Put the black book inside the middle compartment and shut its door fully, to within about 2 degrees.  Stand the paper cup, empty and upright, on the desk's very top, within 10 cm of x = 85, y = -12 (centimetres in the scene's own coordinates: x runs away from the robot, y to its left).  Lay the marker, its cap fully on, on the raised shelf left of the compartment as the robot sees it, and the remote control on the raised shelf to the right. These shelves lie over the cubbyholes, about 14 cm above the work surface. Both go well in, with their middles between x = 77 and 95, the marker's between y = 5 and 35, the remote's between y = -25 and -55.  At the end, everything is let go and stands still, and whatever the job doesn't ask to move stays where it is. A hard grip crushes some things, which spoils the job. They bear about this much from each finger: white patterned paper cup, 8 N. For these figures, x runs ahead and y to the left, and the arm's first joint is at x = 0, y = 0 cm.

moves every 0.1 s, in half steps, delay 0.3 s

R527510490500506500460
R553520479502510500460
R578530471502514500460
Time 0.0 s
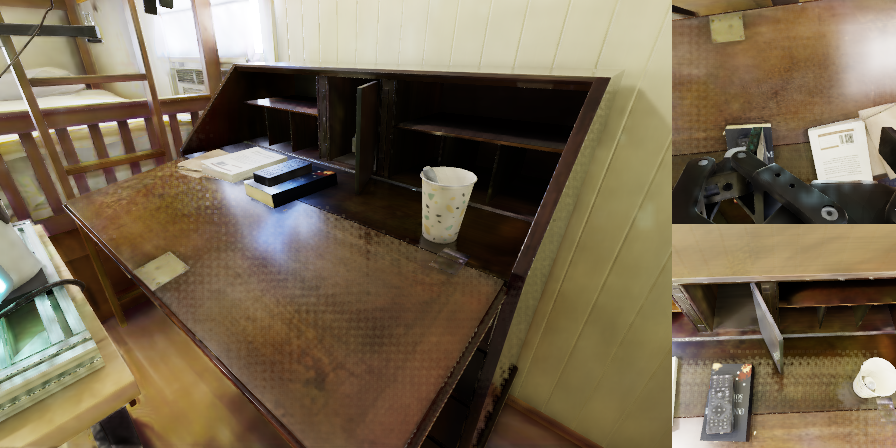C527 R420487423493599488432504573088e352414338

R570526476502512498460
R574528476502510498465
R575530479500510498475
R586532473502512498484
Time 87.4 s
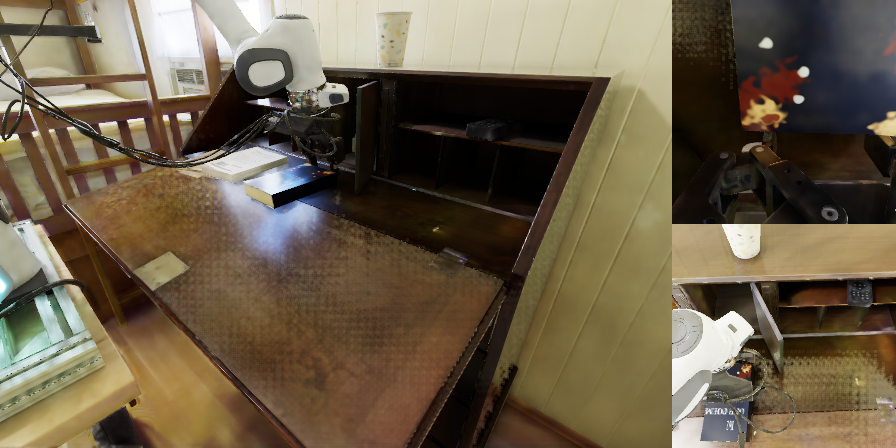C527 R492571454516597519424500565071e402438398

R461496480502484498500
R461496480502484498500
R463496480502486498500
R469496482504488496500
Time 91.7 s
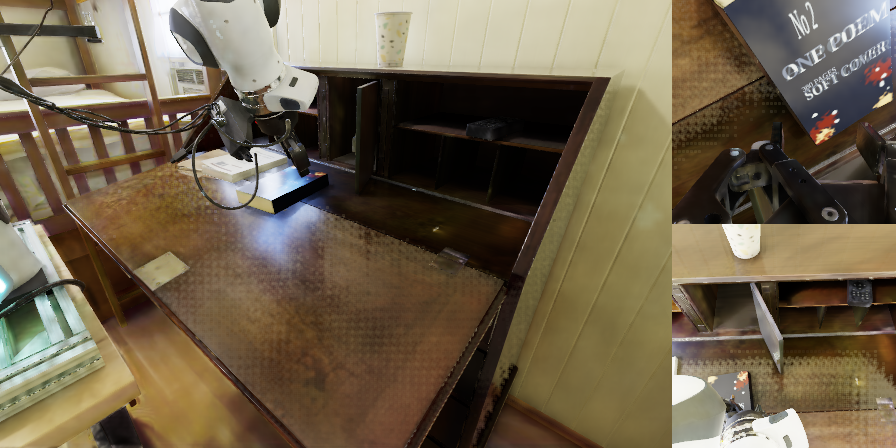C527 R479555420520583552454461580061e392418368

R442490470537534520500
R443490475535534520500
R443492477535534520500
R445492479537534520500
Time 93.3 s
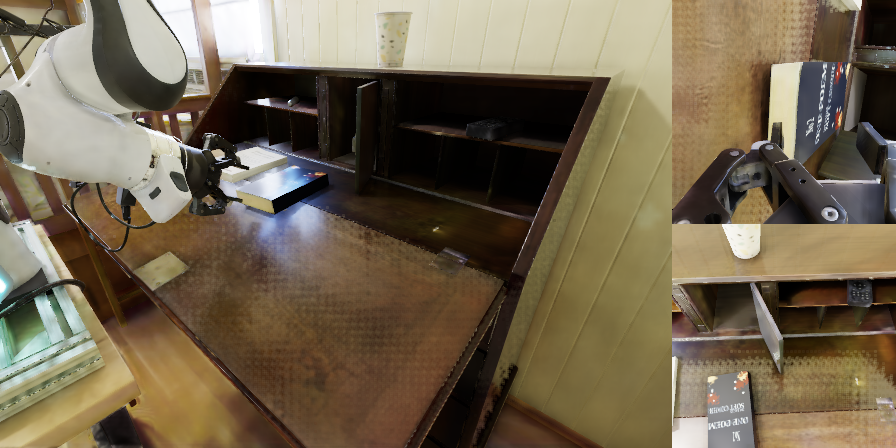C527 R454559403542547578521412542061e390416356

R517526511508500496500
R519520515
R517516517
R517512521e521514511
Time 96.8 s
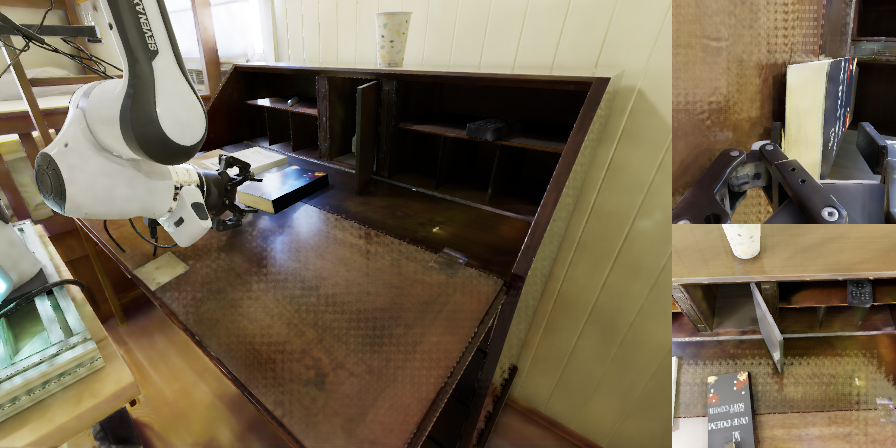C527 R459566410546539580519408534061e406424366

R502510508
R500510508
R500508506
R500508504
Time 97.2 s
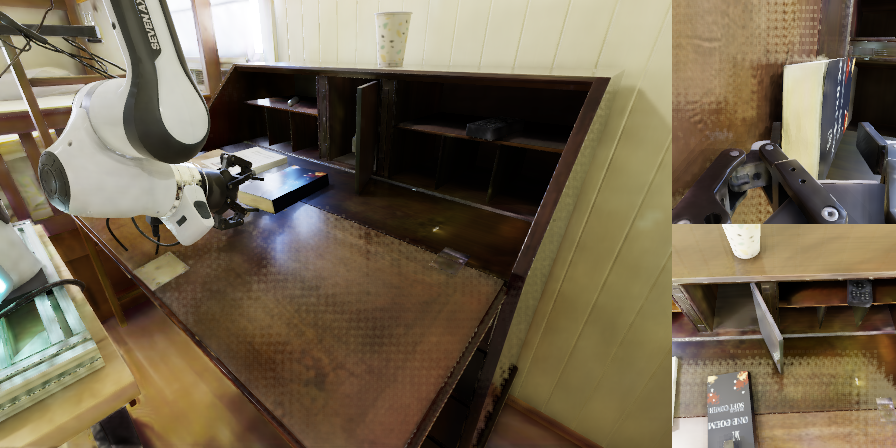C527 R460566411546539580519408534061e406424366

R500506500
R500504498
R500502496
hold
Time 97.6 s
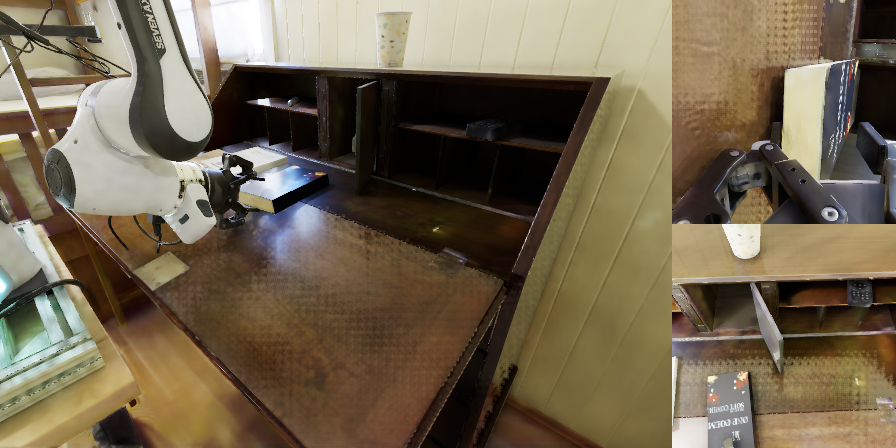C527 R460567412545540580519408535061e406424367

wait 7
R498502496498500502460
R498502496498500502460
R500500498500500500460
R502494502502500498460
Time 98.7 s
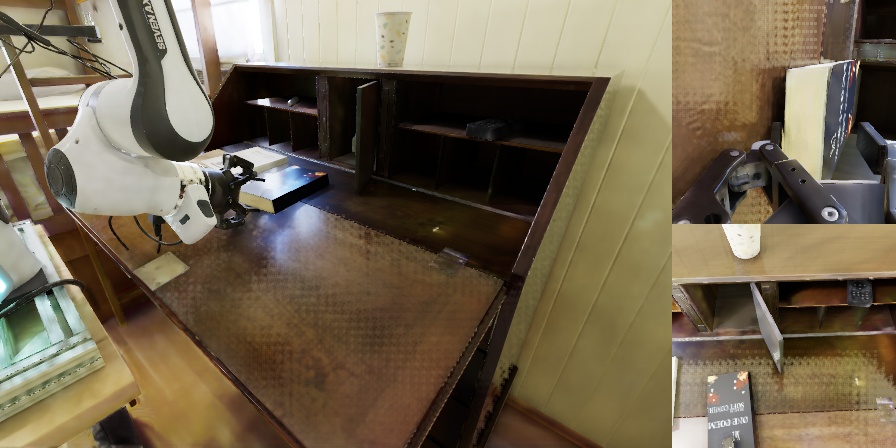C527 R460567412545540580519409535059e406424367

R504490504502500498462
R504490504502500498465
R504490504502500498465
R504490504502500498465
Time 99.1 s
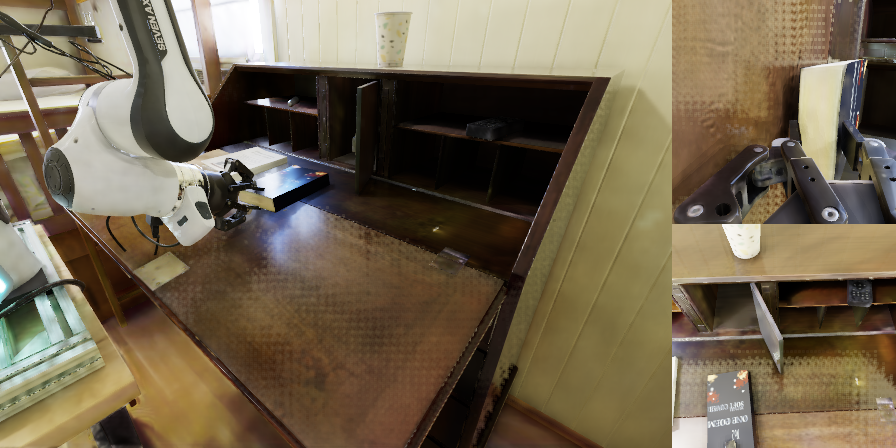C527 R459569411545542579521409537036e406424367

R502490504
R500492504
R500492504
R500492504
R502470506
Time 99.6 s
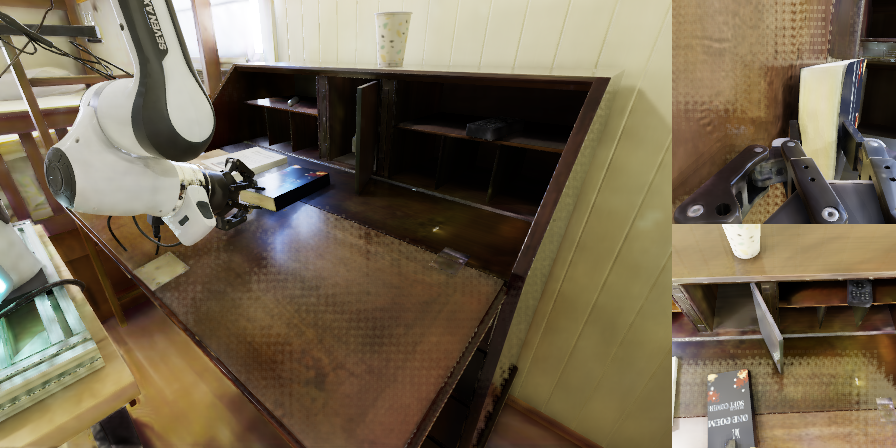C527 R460568411545542579520409537036e406424367

R503448510
R503420512504500498490
R497400512506500496490
R509396519512498493468
R523400525517496491469
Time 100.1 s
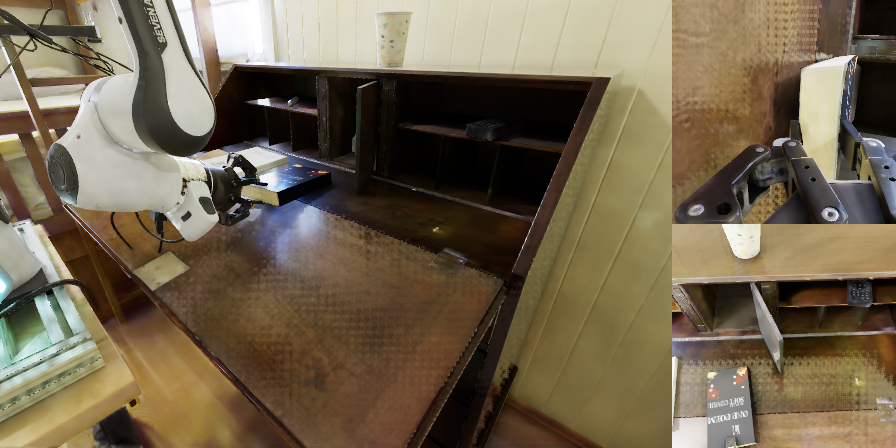C527 R462565412546540579520408535034e403423366

R517434519512496495470
R507464510506496496471
R500486504502498500471
R496496500
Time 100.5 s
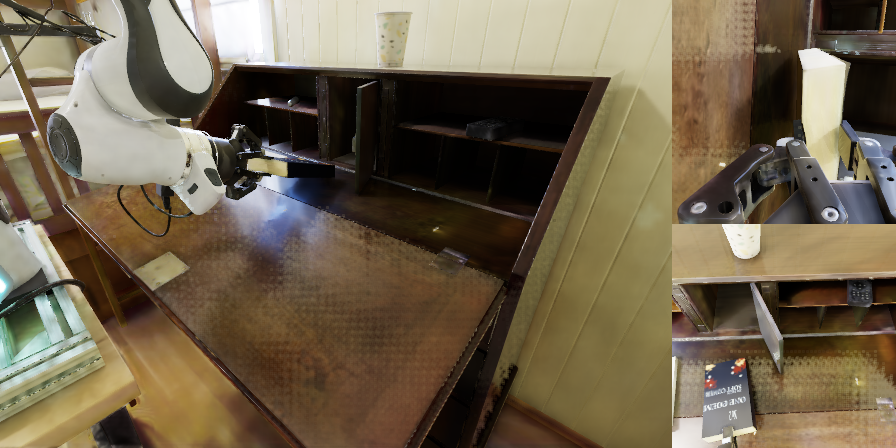C527 R466551416547533582516406529030e394418361

R494498500
R494498500
R496498500
R496498500
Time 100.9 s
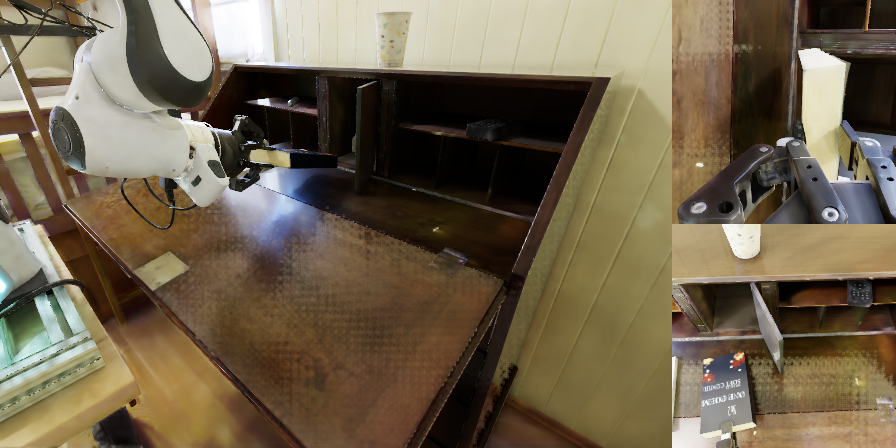C527 R466548416547531582515405527030e392417359

hold
hold
hold
hold
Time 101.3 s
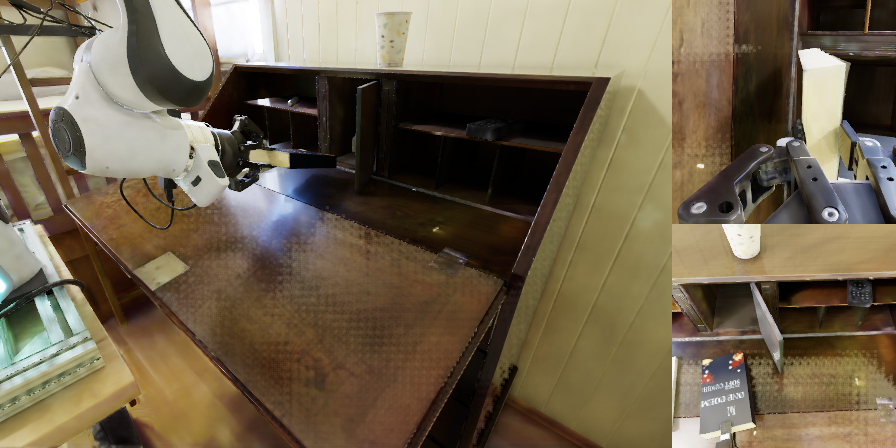C527 R466548416547531583515405527030e392417359

hold
hold
hold
hold
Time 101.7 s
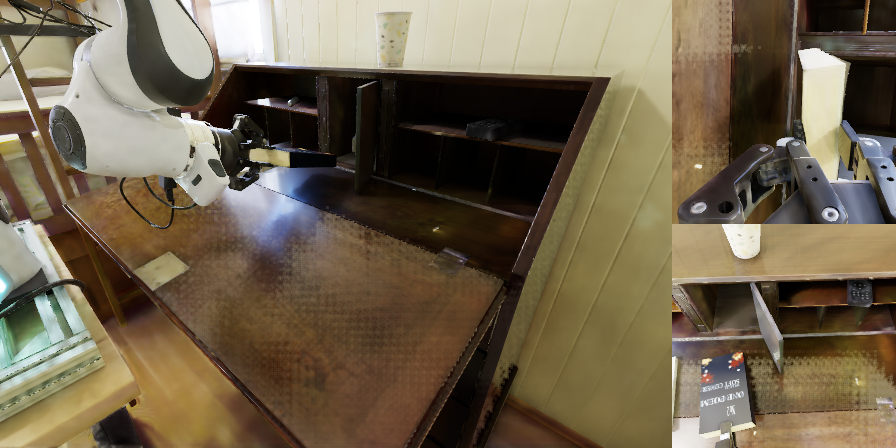C527 R466548417547531583515405527030e392417359

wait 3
R517498525500510498490
R533494550500522500490
R542494569500528498490
R549494585498524498490
R557498588496522496490
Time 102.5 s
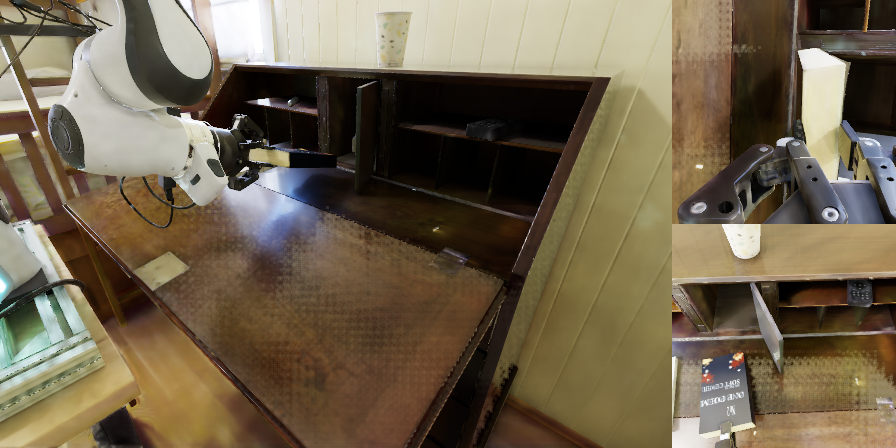C527 R467548417549531582517405526030e391416360

R561502578494520496490
R569510576494514496490
R575522577492508496490
R578530573492504496490
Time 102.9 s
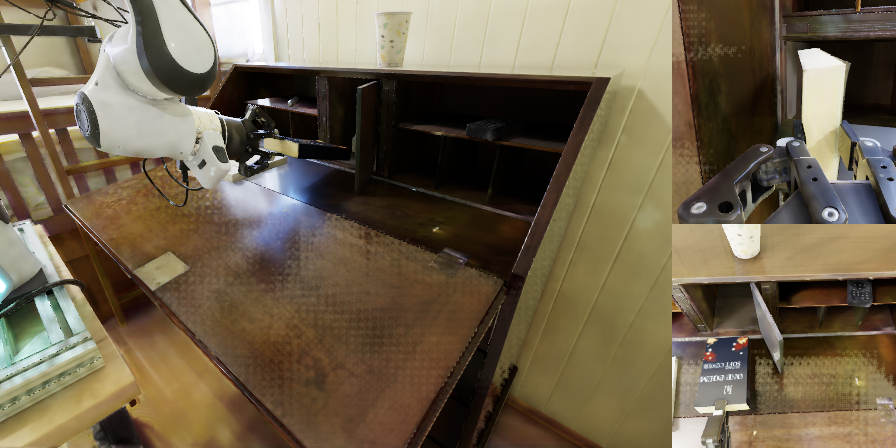C527 R472545428559530575521405522030e390417363

R581536577492502498490
R581538581492502498490
R577538579494502500490
R579538585
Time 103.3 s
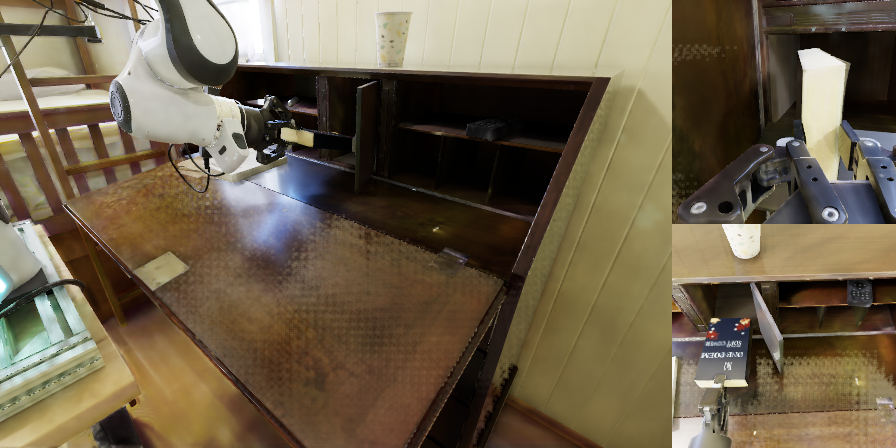C527 R480542438562529573521404521030e392418368

R579540585
R577540583
R577540585
R579542587
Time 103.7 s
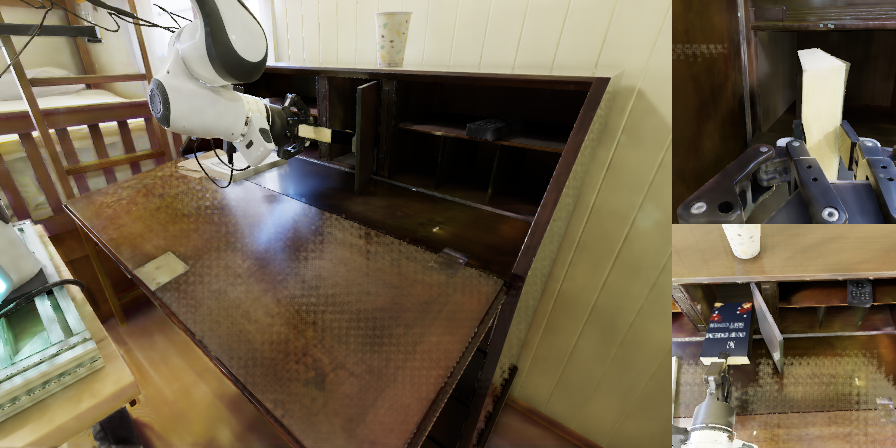C527 R489543448563530572520404522030e397422374

R575542585
R577542587
R579544589
R575544585
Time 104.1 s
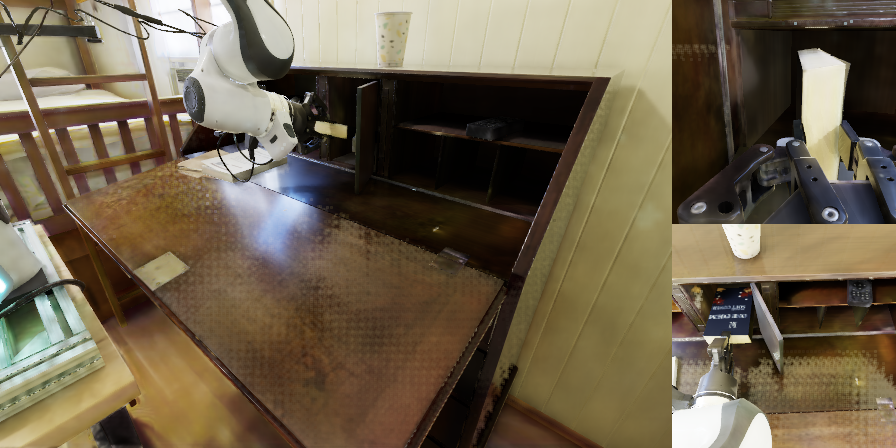C527 R498543458563530572519405523030e402426380

R575550585
R573558583
R568566574
R560574566
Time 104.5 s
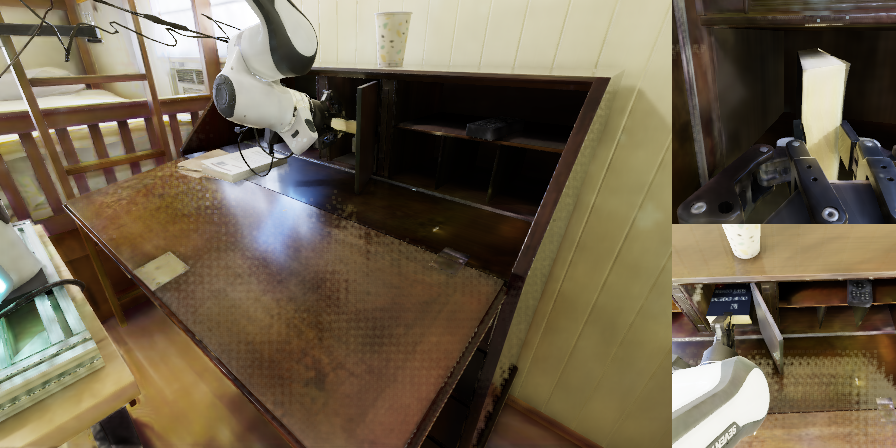C527 R507543468563530572519405523030e407432386

R543568549
R534570538498502504523
R528568532496502504523
R523566523494502506523
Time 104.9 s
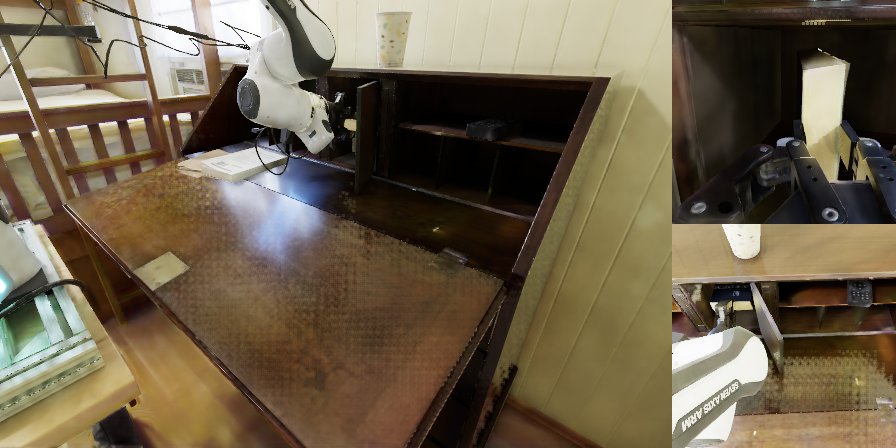C527 R515546477562530572519405523030e411439391

R517570519492502508514
R511572515491502509506
R507574514493502510500
R505572512493502510500
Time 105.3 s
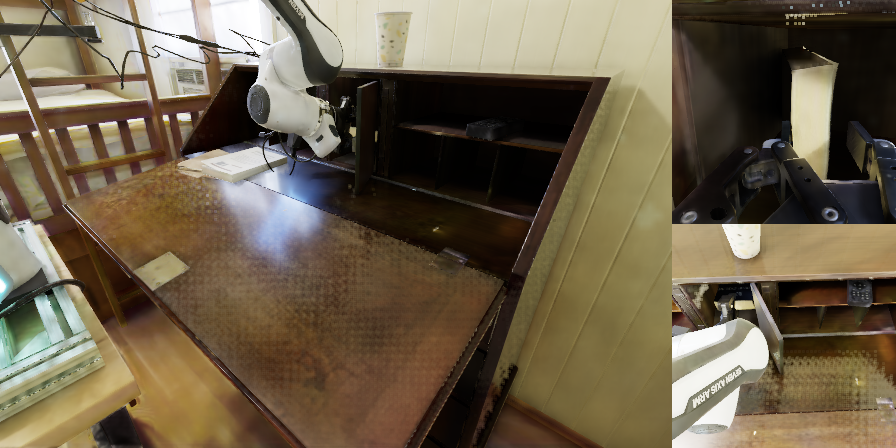C527 R518549480562531572520405524050e414443394

R503570512494500508500
R503570512494500508500
R503568512494500508500
R501564512494500508500
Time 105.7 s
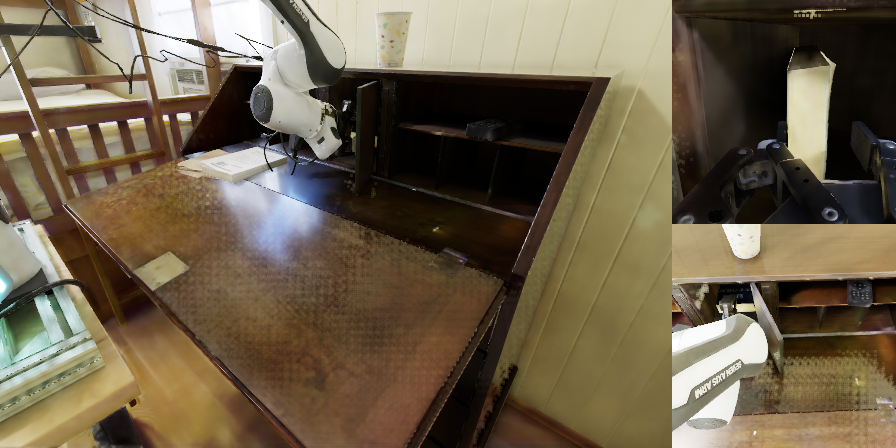C527 R519552480562535570522406527053e415445395

R501558512496500506500
R501554512496500506500
R501552510496500506500
R501550510496500506500
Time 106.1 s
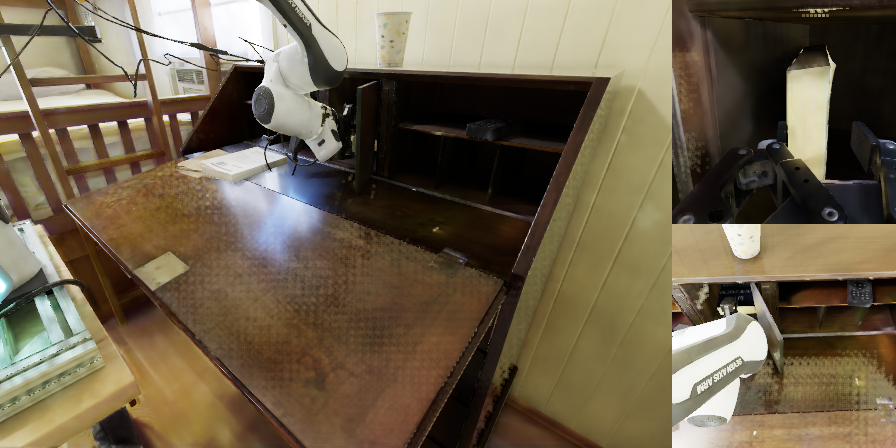C527 R519555480562537569524407528053e415447396

R501550510
R502546508
R502538504
R502524500
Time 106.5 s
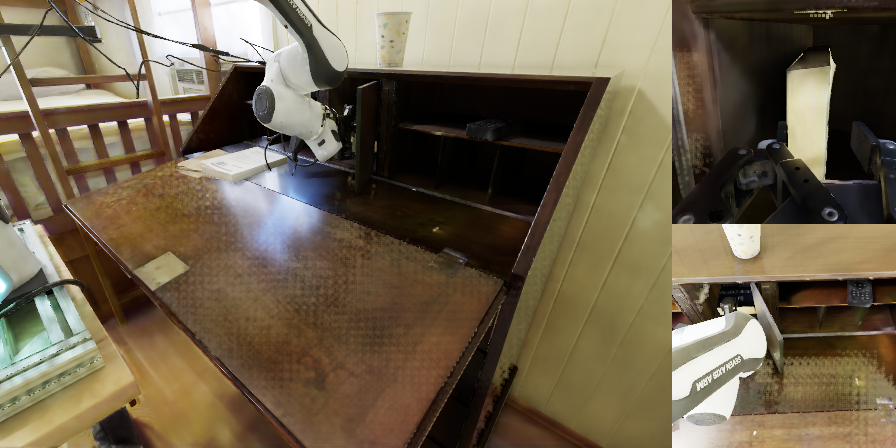C527 R519556481562538569525408529053e416448397

R504508498
R504496496
R500492496
R498492496
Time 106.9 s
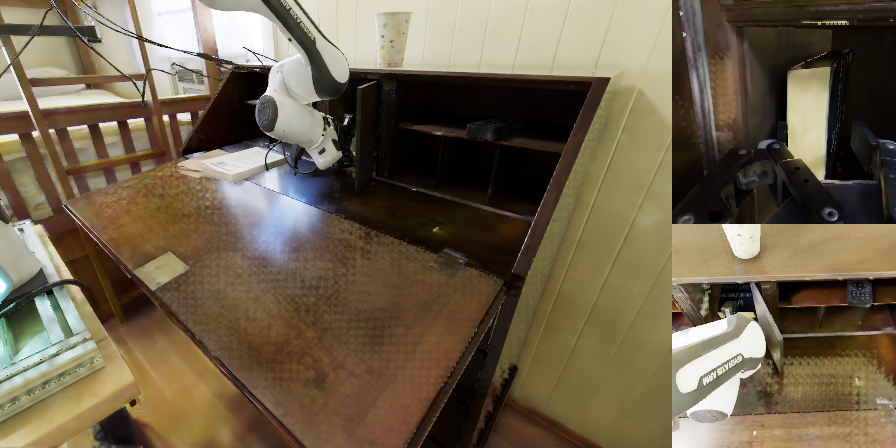C527 R519562482561540569526408530053e417451398

R494494498
R494494498
R494494498
R494494498
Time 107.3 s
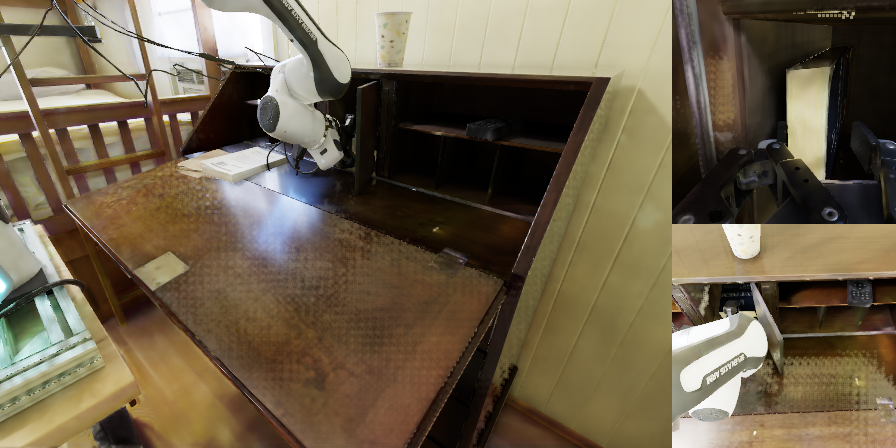C527 R520562482561540568526408530053e418452398

R494494498
R494494498
R494496498
R494498496
R496500496
R496500496
R496500498
hold
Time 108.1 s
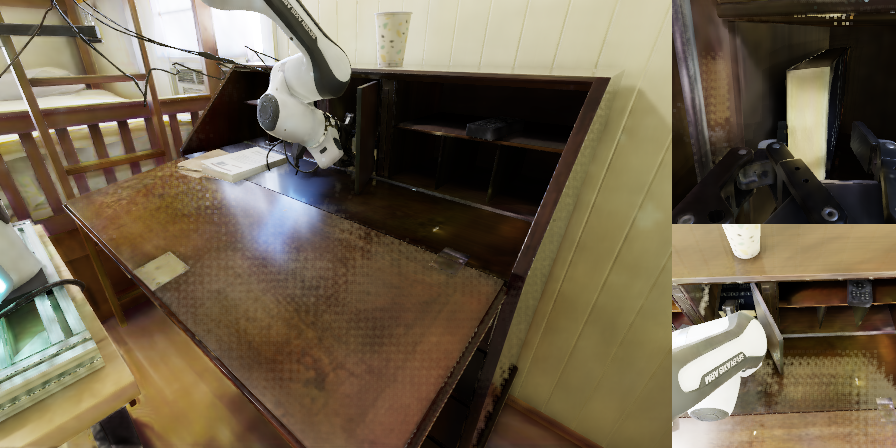C527 R520561482561540568526408530053e418451398

hold
hold
hold
hold
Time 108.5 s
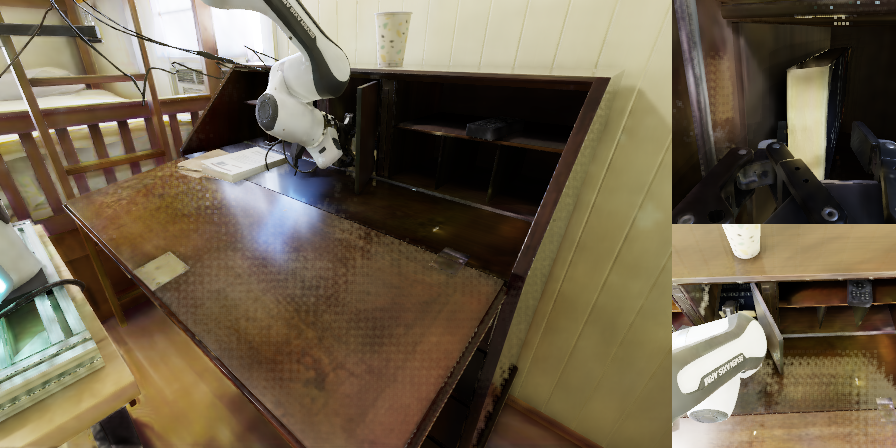C527 R519561481561540568527408530053e417451398

R487500485
R472498468
R455492447
R444484430
R444480424
R449476415500498498460
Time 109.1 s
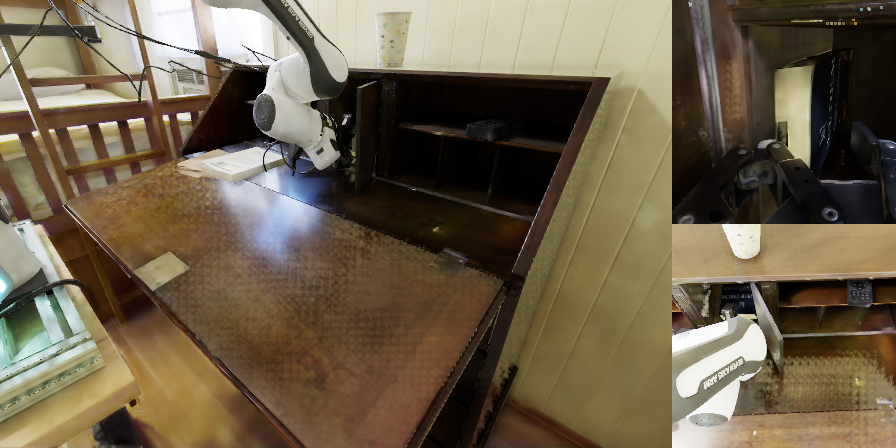C527 R517562480560541569527409530053e417449397

R453472409498498498460
R460472405498496498460
R468472402498496500461
R474472400498494500470
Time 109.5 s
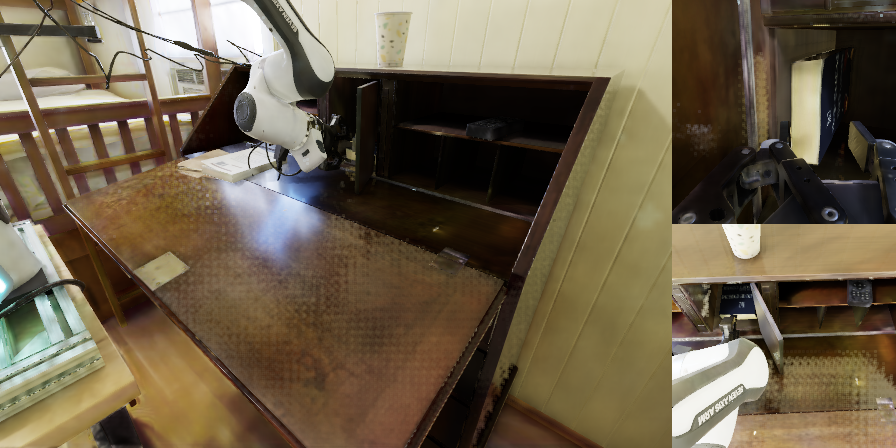C527 R509560470560541569527409531044e413442392

R480472399498496502480
R482472399500496504490
R482472401500496506500
R484472405500496506500
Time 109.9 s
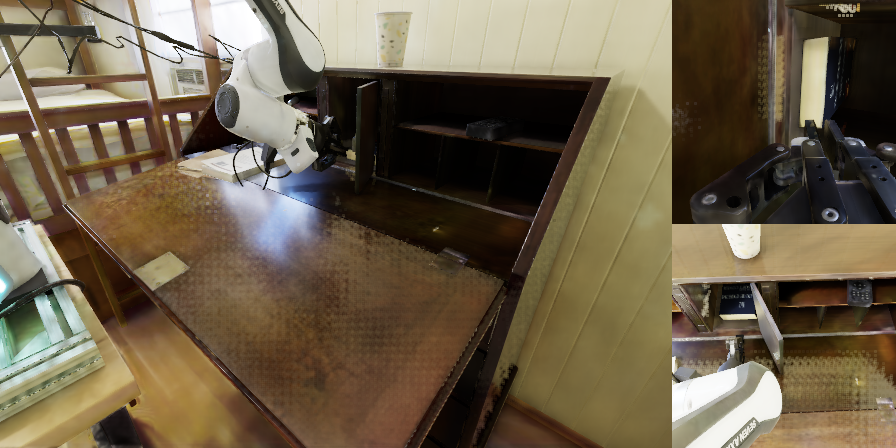C527 R505557456558543569526410535007e410434385

R484470405500496506500
R486470405500496506500
R486472407500496506500
R502472408500496506500
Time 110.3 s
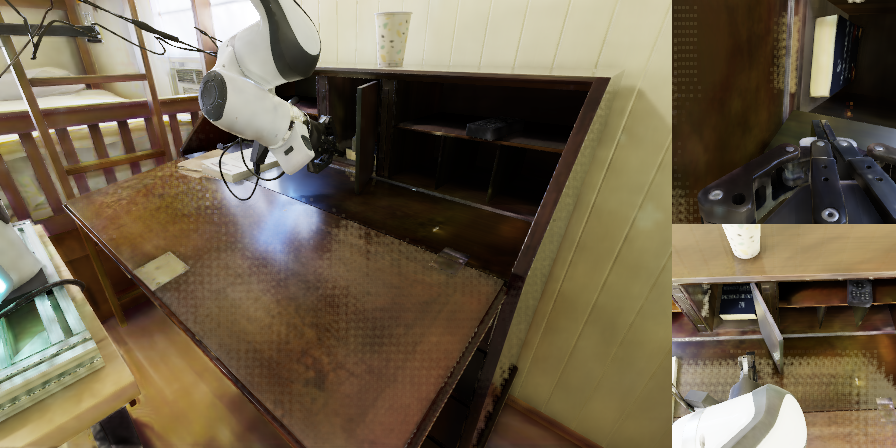C527 R502554442555547570527412538001e407428377

R518474409502496506500
R524478427
R548486443
R567492456
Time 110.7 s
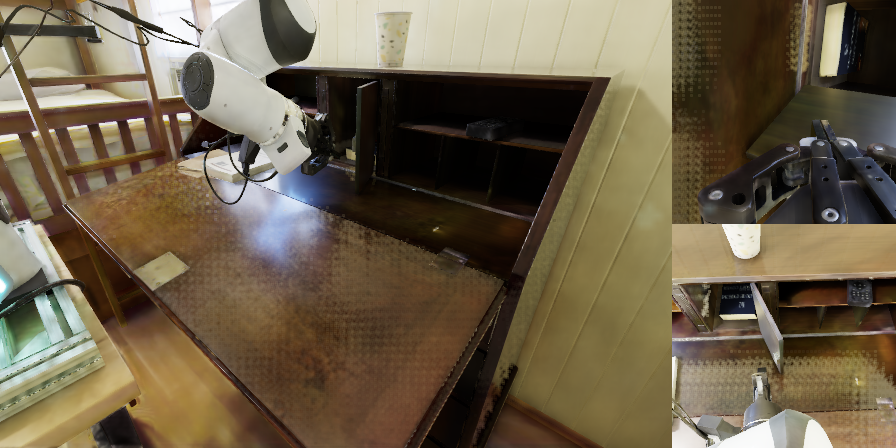C527 R500551427551550570527413542001e403424371

R578498465
R599502482
R608510497
R600518508
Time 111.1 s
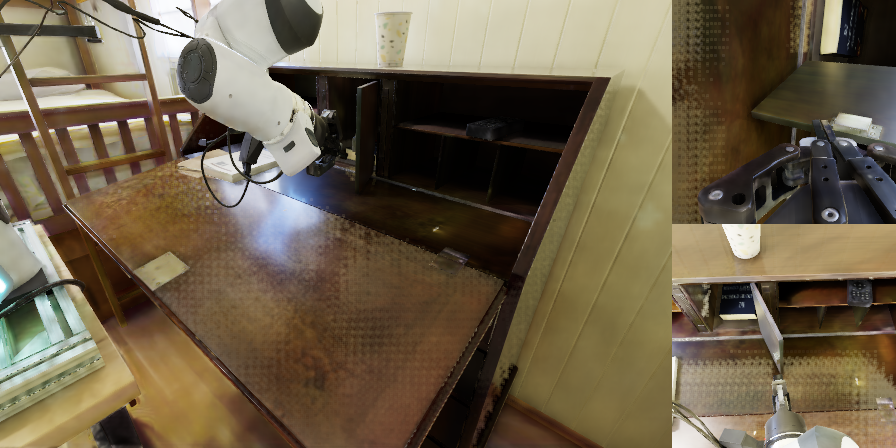C527 R505548418550550571527413542001e403423367

R583524525
R566526534
R554524539
R546522541
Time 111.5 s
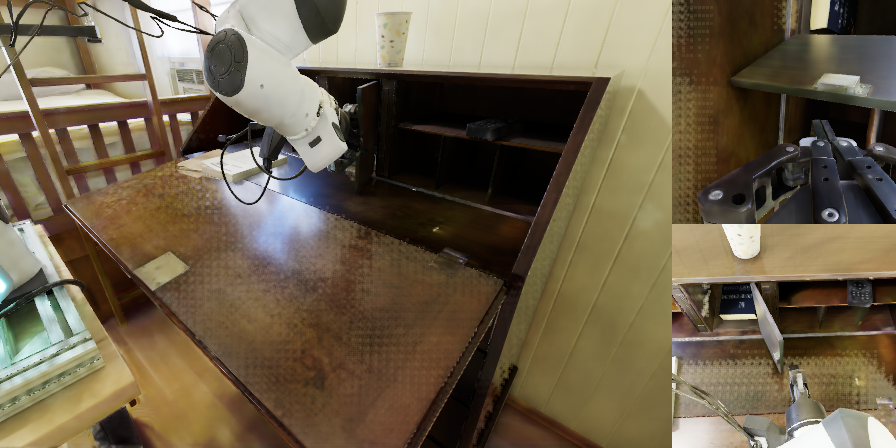C527 R515545416550549571527413541001e407425367

R542520537
R540518528
R539518524498504504500
R539518522496506504500
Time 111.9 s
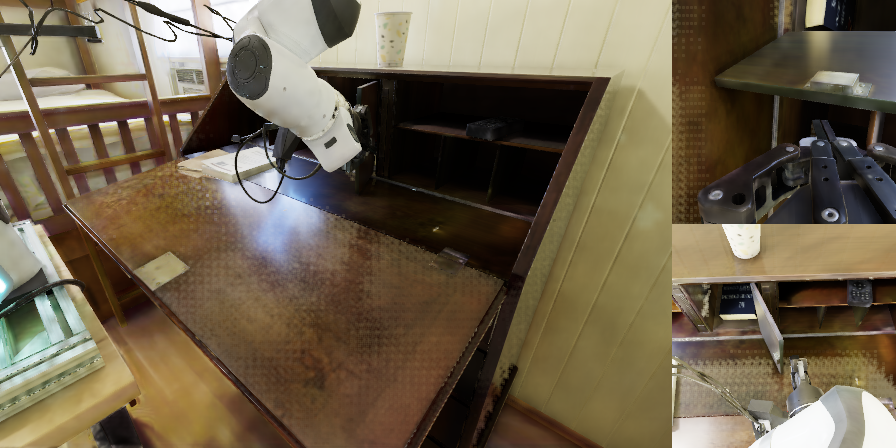C527 R519546421549549572527413541001e410428370

R539518522496506504500
R537520520496506504500
R533520514498506504500
R532520508498506502500
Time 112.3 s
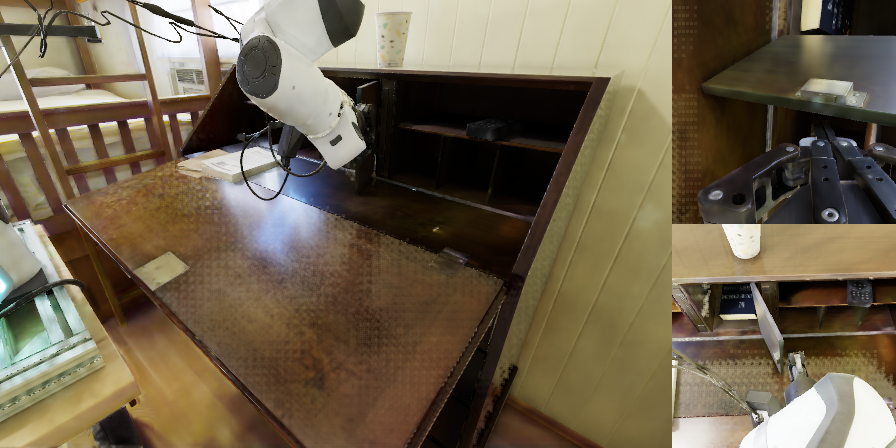C527 R520546424549549573526413541001e411429371

R530520504498506502500
R530520504498506502500
R530518504498506502500
R528516504
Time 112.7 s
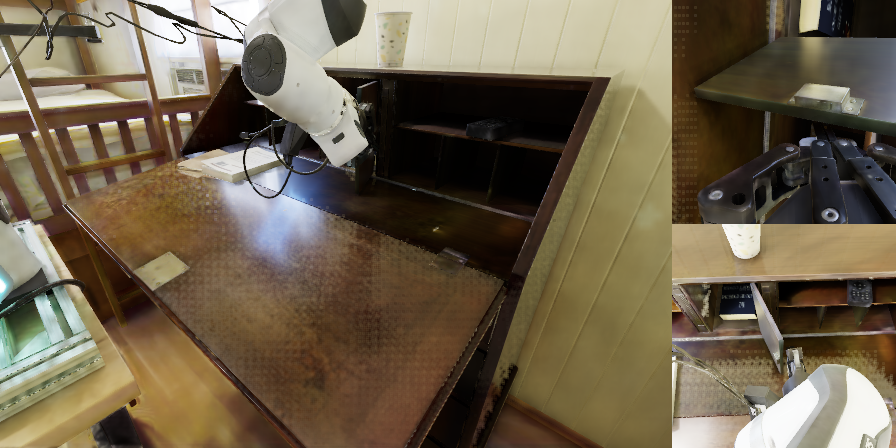C527 R521546426548549572527413541001e411429372

R520512505
R512508503
R504502500
hold
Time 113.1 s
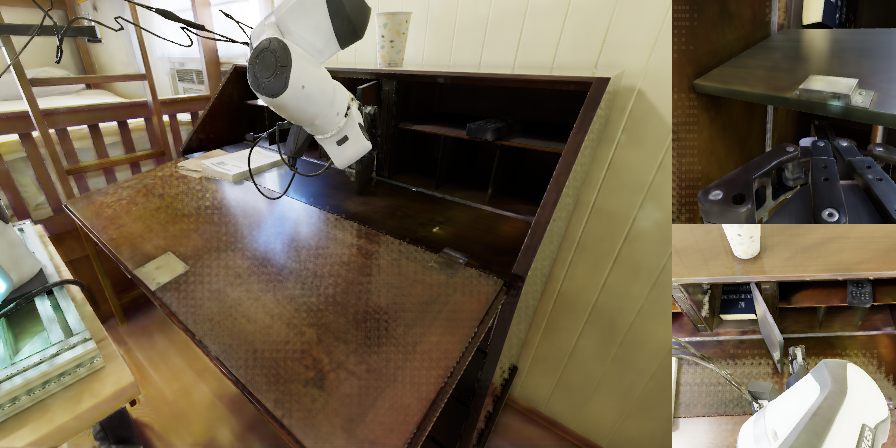C527 R523548426549550571528413541001e413431373

R498494496
R496494496
R496494498
R496494498
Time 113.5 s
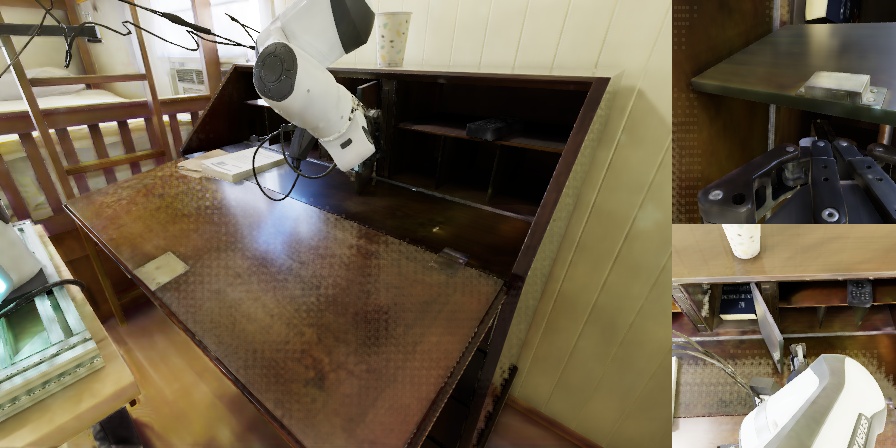C527 R525549427550550571529414542001e414432374

R496494498
R496494498
R496494500
R496494500
R494496500
R494498500
R494500500
R492500500
R494500500
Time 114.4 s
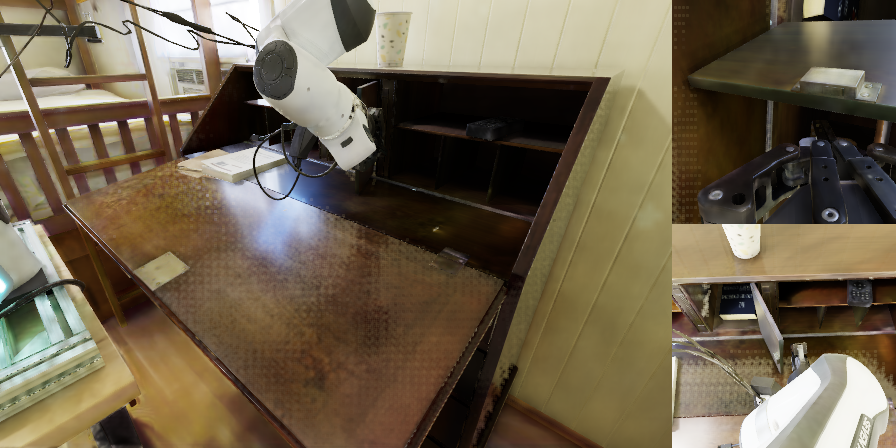C527 R525549427550550571528413541001e414432374

R496500500
hold
hold
hold
hold
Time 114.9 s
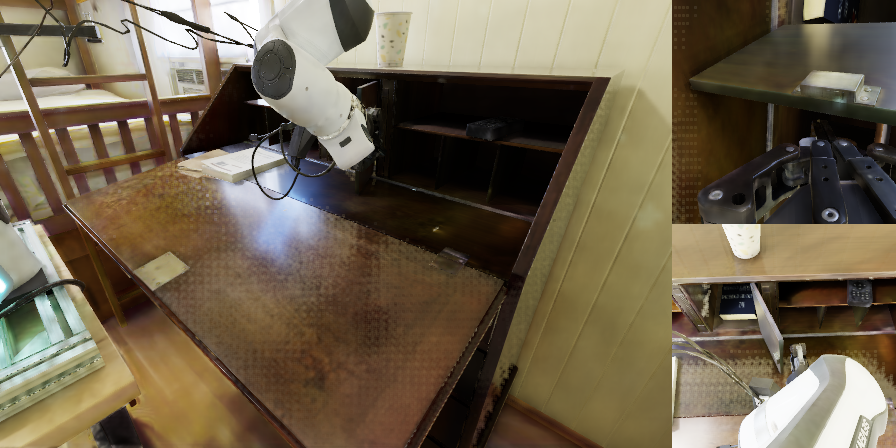C527 R525549427550550571529414541001e414432374

R473500512
R446500527
R434500534
R421498541
R417496543
R423494539
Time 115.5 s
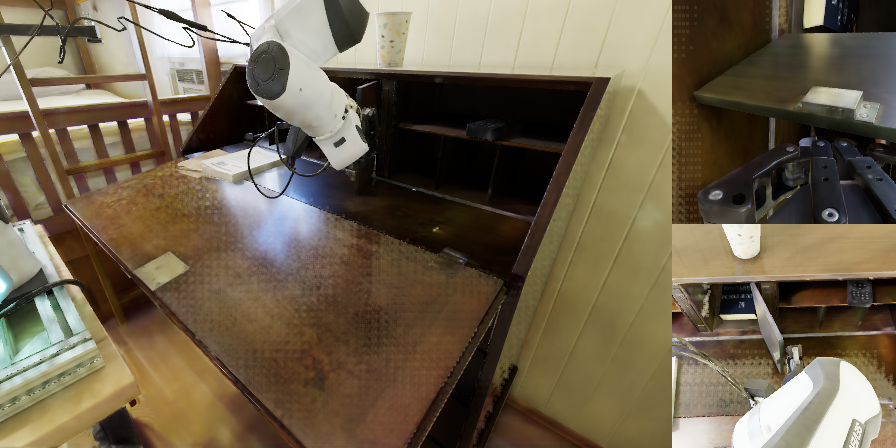C527 R521549428549550571530414540001e412431374

R425494548
R429494554
R439496552496498496500
R444498563496498496500
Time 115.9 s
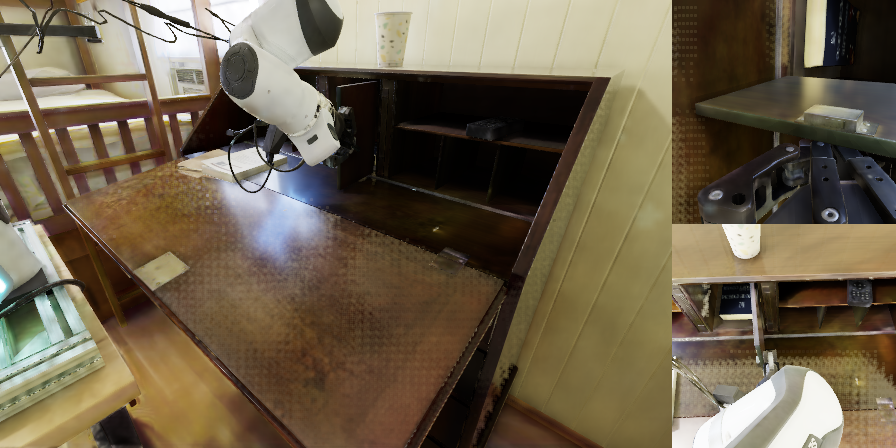C527 R510549435549550571531414540001e407427375

R452498569496498496500
R462498568496498494500
R473500577496498496500
R485500583496500496500
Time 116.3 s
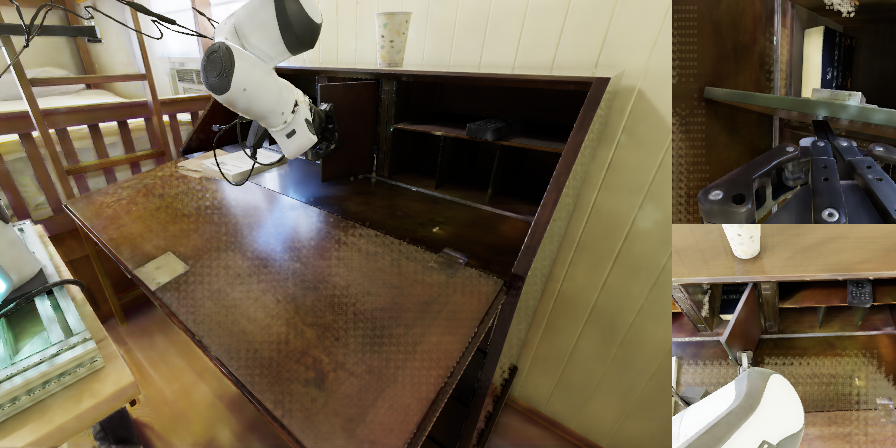C527 R500549444549550571531413540001e403425377

R497500580494500494500
R511502589494500494500
R523510590494500496500
R529516580494500496500
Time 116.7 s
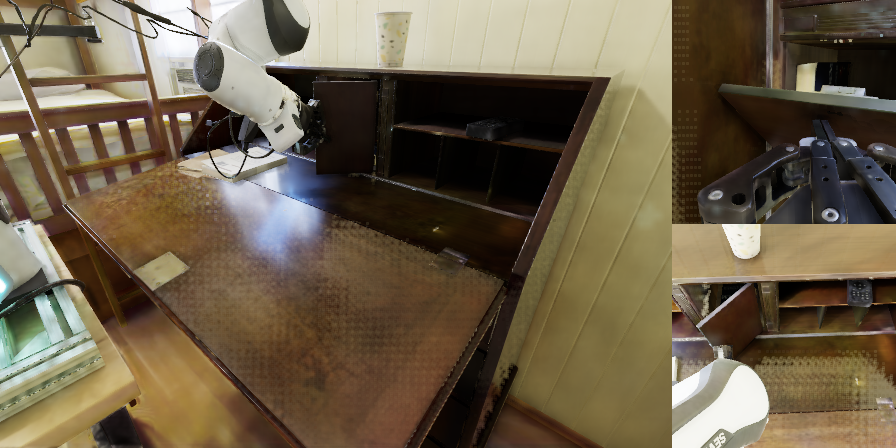C527 R494548455549550572531413539001e401425379

R536522572494500496500
R538524562494500496500
R539524554494500496500
R534522542494500496500
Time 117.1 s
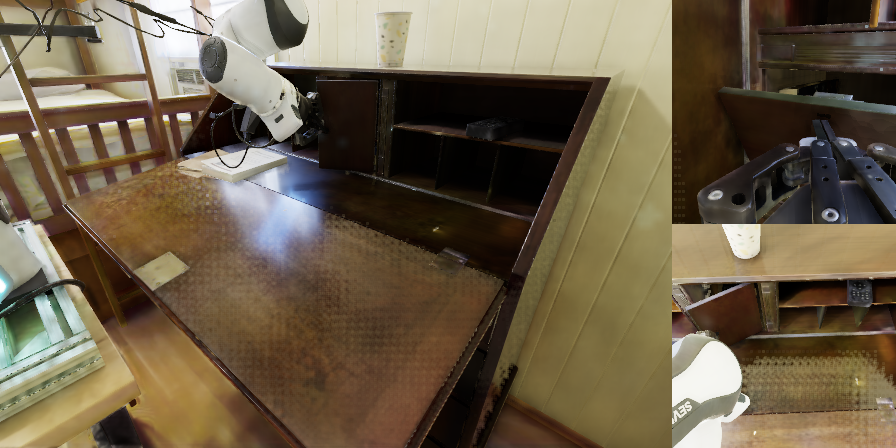C527 R493546466549549572530413539001e400427383

R532520536494500498500
R530518532494500498500
R530518532
R526518528
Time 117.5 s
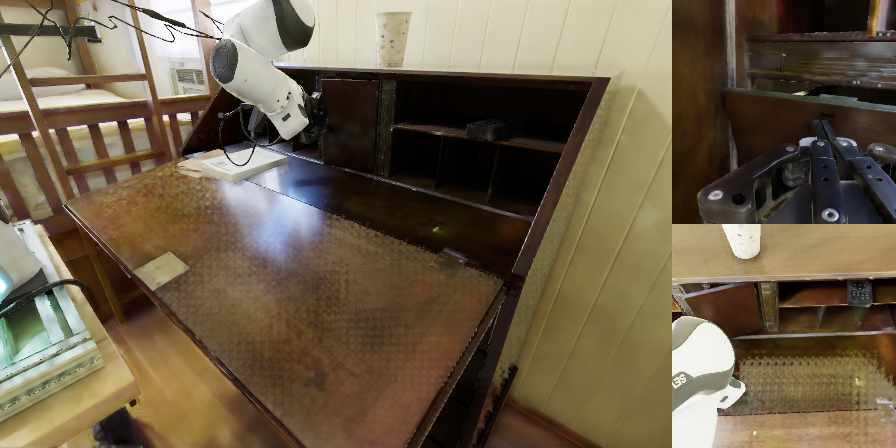C527 R495546472549549572529413539001e402430387

R524518528e512528531
R524518528e512528531
R526518530
R524518528
